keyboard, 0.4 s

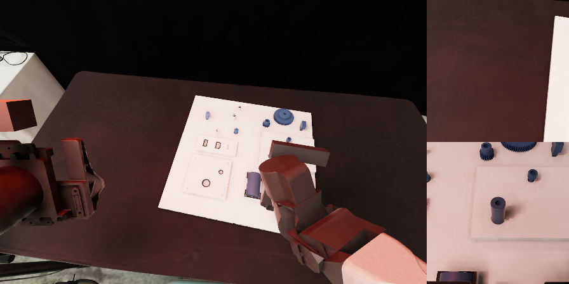R 146 481 165, 14 68 72, 98 0 -19, 10. L -214 315 112, -1 67 74, 100 0 2, 73. Camera 528, 1 85 53, 100 -1 0

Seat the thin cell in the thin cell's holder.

R> d1 f11 s2 k1 l1 x10
